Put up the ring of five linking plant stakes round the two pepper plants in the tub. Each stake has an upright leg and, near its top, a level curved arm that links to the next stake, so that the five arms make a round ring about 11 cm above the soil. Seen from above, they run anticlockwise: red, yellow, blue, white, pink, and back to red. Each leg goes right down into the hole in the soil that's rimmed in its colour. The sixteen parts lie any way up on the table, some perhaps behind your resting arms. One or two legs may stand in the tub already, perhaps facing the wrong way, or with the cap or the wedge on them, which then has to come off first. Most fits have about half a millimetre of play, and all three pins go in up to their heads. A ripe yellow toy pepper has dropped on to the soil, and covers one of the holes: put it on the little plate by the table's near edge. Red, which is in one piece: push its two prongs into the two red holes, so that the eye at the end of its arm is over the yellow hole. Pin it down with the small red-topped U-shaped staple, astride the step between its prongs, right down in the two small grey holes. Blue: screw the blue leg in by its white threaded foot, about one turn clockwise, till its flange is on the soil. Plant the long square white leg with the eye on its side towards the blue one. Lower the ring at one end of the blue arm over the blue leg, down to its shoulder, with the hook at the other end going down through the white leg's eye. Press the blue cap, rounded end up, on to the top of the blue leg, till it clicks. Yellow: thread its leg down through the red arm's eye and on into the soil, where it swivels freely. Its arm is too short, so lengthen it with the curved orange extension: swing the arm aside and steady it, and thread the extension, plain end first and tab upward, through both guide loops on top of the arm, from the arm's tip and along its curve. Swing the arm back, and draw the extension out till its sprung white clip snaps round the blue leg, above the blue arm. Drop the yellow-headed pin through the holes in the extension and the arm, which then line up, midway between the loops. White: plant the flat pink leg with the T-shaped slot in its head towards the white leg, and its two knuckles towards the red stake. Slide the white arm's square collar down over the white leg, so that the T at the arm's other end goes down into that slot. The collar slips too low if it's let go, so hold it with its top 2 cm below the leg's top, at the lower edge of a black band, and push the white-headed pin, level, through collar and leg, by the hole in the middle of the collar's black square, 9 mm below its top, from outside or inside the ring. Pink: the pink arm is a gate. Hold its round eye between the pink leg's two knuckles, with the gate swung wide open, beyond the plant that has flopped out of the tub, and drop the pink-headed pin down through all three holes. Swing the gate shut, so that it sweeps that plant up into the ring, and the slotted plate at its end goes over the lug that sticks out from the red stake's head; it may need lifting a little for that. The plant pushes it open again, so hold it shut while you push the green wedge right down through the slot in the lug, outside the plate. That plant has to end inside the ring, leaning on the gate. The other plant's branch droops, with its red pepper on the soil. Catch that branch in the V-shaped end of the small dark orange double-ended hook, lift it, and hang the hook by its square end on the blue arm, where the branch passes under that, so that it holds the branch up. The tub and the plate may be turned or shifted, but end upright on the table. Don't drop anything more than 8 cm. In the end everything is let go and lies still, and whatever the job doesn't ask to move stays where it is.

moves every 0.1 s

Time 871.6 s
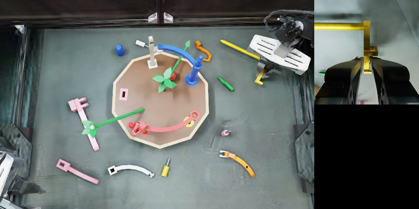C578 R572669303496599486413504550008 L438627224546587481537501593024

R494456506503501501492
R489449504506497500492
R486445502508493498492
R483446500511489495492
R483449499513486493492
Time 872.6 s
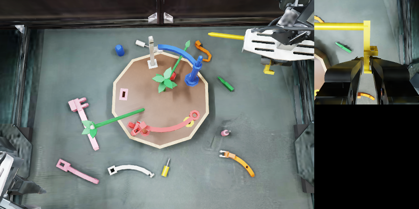C578 R562635300517598513403514520008 L438627224546587481537501593024

R483454499515485493492
R483454499515485493492
R483454498515485492492
R483456498515484492492
R483458498515484492492
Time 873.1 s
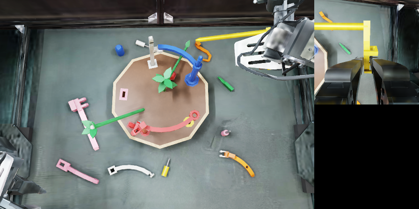C578 R556619297525590536404527500008 L438627224546587481537501593024

R483462498514484493492
R483464497514485492492
R483467498514485492492
R483468498514484492492
R483471498514484492492
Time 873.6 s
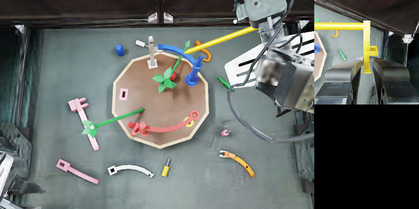C578 R550607294525578558411542482008 L438627224546587481537501593024

R484472497514485492492
R484474497514485492492
R483475498514485493492
R483476497514484493492
R483478497514484492492
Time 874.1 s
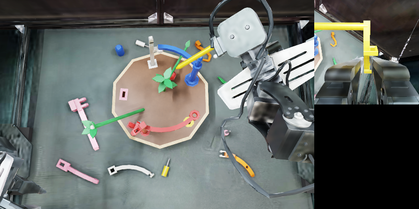C578 R543599292518562576424558471008 L438627224546587481537501593024

R484482496514484492492
R485485497514485491492
R485487496514485491492
R484488496514484491492
R484490495514484491492
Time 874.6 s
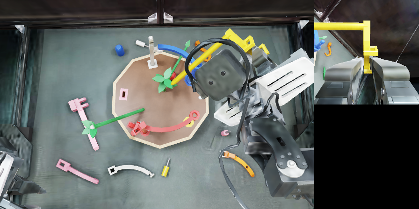C578 R536595290506544589442575467008 L438627224546587481537501593024

R485491495514484492492
R485491495514484492492
R485492495514484492492
R485493495513484492492
R485494494513483493492
